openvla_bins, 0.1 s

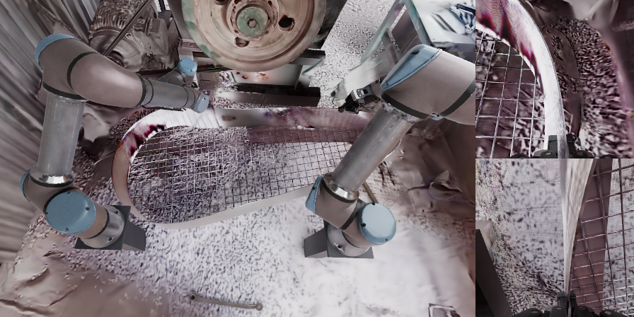R 493 -234 1190, -52 31 80, -18 87 -45, 5. L -318 -267 1283, -37 36 86, -12 -93 34, 10. Camera 1447, 2 -44 -90

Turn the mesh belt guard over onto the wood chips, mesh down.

128 128 129 127 128 128 0 128 128 129 127 128 128 0
